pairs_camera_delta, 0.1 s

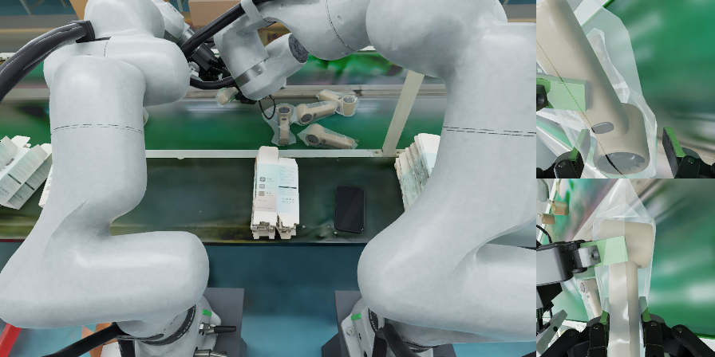R -127 -280 913, -58 5 81, 63 67 41, 28. L -123 -323 978, 69 55 48, -65 17 74, 76. Camera 717, -3 -59 -80

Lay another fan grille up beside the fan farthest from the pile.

R: position x=+0 y=+0 z=+0 grip=-28 | L: position x=+2 y=-1 z=-3 rotation rx=-0.4 ry=+0.1 rz=-0.7 grip=-40
